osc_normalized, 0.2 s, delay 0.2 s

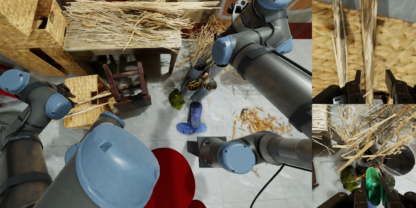R 528 -315 620, 26 0 -97, 0 -100 0, 20. L 270 447 508, 8 3 -100, 93 35 8, 37. Camera 82 14 1183, 24 -1 -97, 0 -100 1

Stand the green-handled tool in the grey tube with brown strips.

[0.003, -0.001, -0.043, 0.000, 0.000, 0.000, 0.99, 0.000, 0.000, 0.000, 0.000, 0.000, 0.000, 0.17]
